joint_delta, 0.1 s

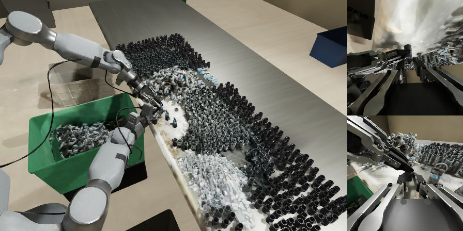R joints 5 81 -67 67 79 3 26, 698 215 22, 78 55 -31, 58 -82 0, 21. L joints -43 -48 111 -65 84 0 -33, 702 221 46, 51 -61 -61, 77 64 -1, 21. Camera 447 -501 765, 29 63 -72, 91 -42 0

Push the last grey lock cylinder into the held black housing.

R500500500500500499500511 L501501500500501501499514
